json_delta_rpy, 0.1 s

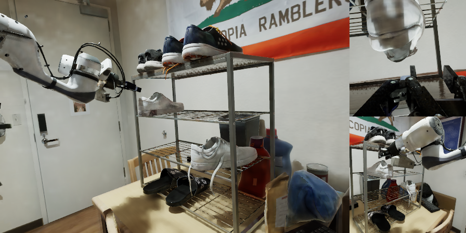R 629 197 556, 94 -4 -33, 8 99 11, 43. Camera 84 -655 524, 68 73 -12, 73 -68 -7

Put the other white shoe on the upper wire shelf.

{"arm": {"position": {"x": -12.1, "y": -6.4, "z": -2.4}, "rotation": {"roll": -0.3, "pitch": 0.3, "yaw": -0.7}, "grip": 0.50}}
